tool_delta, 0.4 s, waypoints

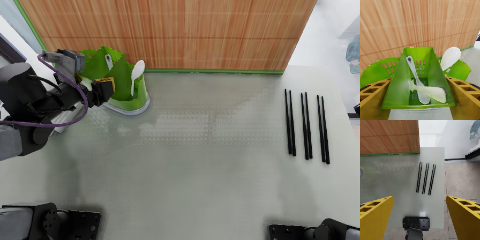R 359 231 195, 0 89 45, 100 3 -6, 93. L -240 393 332, 45 31 84, 88 -1 -47, 81. Camera 543, -2 90 43, 100 3 0

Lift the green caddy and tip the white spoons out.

R500500500 L505496499502503500460
